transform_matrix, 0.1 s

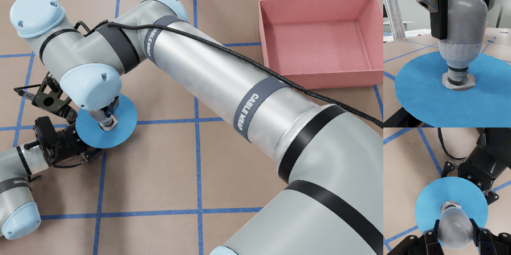R 536 223 117, 0 0 -100, 43 90 0, 50. L 534 222 21, 48 -84 -26, -87 -50 0, 47. Camera 179 -15 798, 40 3 -91, -2 -100 -4
right matrix: -0.904 0.428 0.001 0.536 0.428 0.904 0.002 0.223 0.000 0.002 -1.000 0.117; gripper: 0.050
left matrix: 0.128 -0.868 0.479 0.534 -0.222 -0.496 -0.839 0.222 0.967 0.001 -0.256 0.021; gripper: 0.047

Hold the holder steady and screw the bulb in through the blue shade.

right matrix: -0.904 0.428 0.000 0.536 0.428 0.904 0.001 0.223 0.001 0.001 -1.000 0.104; gripper: 0.009
left matrix: 0.129 -0.868 0.480 0.534 -0.222 -0.497 -0.839 0.222 0.966 0.002 -0.257 0.021; gripper: 0.008
